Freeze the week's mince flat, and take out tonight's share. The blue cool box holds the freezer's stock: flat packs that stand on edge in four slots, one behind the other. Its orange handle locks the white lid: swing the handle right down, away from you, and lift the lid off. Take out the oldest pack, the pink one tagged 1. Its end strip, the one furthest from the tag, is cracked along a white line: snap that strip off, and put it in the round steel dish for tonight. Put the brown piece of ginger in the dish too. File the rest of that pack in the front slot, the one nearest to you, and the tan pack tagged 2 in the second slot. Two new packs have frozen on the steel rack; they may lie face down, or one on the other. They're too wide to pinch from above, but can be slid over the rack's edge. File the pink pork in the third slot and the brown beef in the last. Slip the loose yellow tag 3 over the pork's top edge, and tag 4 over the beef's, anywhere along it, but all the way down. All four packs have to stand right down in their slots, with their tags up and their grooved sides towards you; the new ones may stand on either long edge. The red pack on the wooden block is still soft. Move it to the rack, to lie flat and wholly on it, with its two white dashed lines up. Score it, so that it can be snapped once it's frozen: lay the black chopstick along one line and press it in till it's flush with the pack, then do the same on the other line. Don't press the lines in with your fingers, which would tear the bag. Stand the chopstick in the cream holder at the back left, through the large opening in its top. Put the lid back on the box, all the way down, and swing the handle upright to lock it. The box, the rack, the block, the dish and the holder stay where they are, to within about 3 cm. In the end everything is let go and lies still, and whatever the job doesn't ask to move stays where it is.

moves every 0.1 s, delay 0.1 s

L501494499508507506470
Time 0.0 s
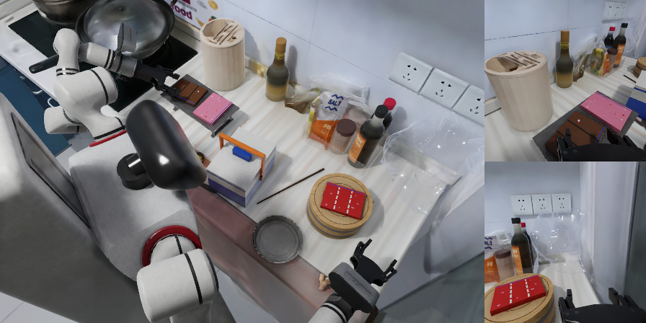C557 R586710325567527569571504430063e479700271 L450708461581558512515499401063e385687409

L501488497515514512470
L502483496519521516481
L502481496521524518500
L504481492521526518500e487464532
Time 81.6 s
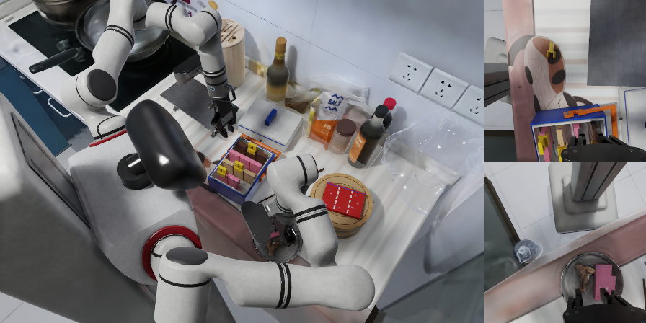C557 R528723339500600500457500590034e543654291 L488709415518596477565505575021e425636450

L457510517485500482500e392529480
L451517516485500483500e401533464
L447522515486499484500e418535453
L449528512488497490500
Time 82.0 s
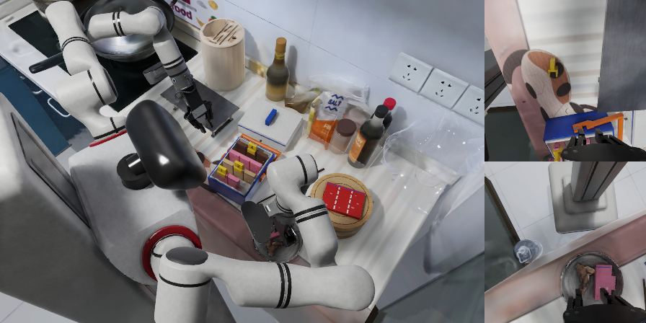C557 R528723339500600500457500590034e543654291 L470715422540582459571500570021e388647442

L453530509491497493500
L457529507494499494500
L459529506494499495500
L470522504495499496500
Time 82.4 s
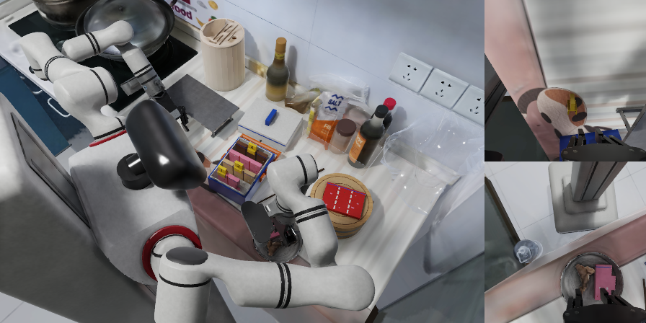C557 R528723339500600500457500590034e543654291 L451728426548573452571499571021e375656429

L478516502496499497500
L490507501e499510493
L497502499e500506496
L502499499
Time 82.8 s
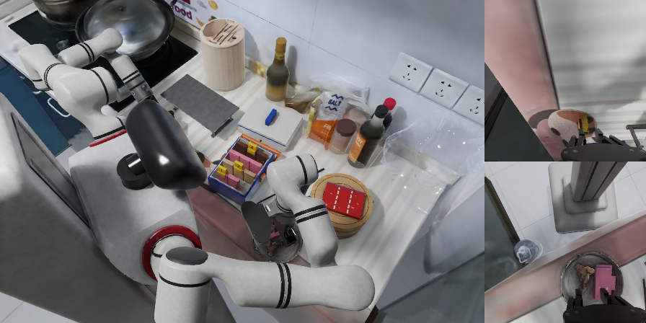C557 R528723339500600500457500590034e543654291 L446732426550571450570500571021e374660425

hold
hold
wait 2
L502507499
L503515497
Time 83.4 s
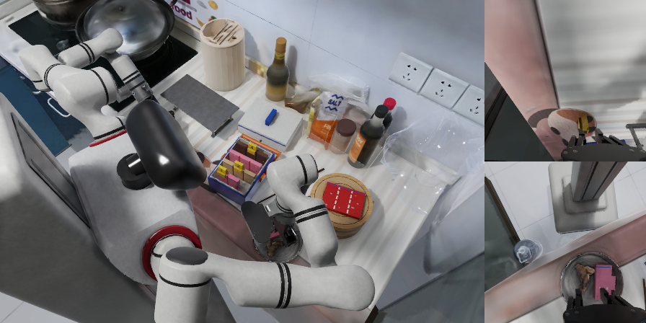C557 R528723339500600500457500590034e543654291 L446732426550571450570500571021e374662425

L505518494
L507516492
L508513492
L508511492
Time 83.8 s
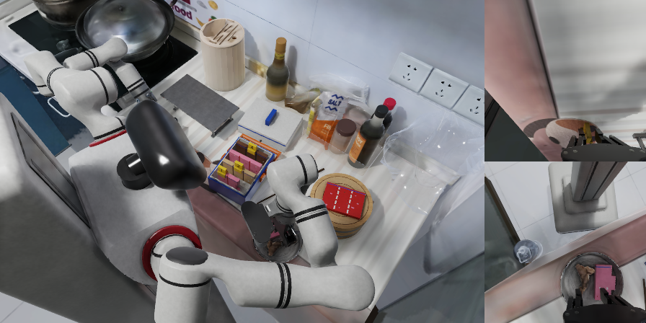C557 R528723339500600500457500590034e543654291 L448739423550571450570500571021e375665424

L505506496
L501501498
L500500500500500500479
L500500500500500500479
